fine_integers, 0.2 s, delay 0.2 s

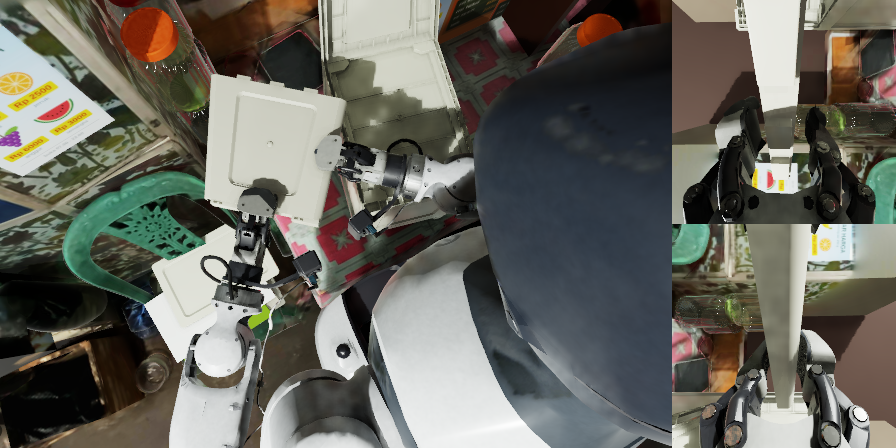R 358 74 419, 62 78 0, 1 0 100, 26. L 333 192 418, 78 -63 0, 0 0 -100, 45. Camera 128 160 1072, 17 -9 -98, -45 -89 0
35830,7390,41888,6507,18333,18367,2605,33279,19223,41829,-8094,16950,-16896,4487

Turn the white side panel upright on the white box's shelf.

35579,4873,43091,5326,19138,19106,0,32620,19049,43065,-6607,18171,-18171,4560
